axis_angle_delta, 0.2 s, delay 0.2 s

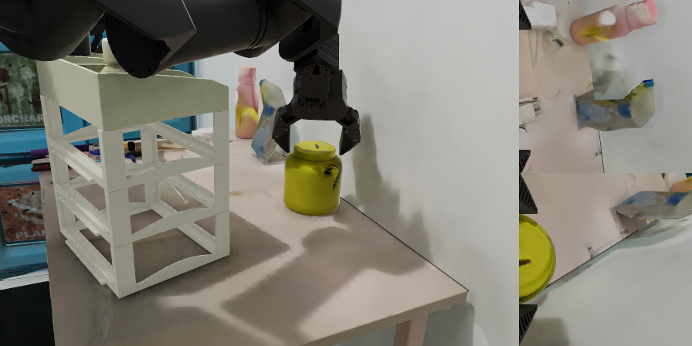R 571 -72 104, 29 54 -79, 89 -46 0, 87. L 380 244 136, 81 -9 -57, -14 -99 -3, 108. Camera 177 -774 374, 36 86 -37, 93 -37 2

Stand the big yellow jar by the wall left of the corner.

right position: -0.1 0.2 -0.1; rotation: 0.48 0.40 0.78 0.5; gripper: 9.9
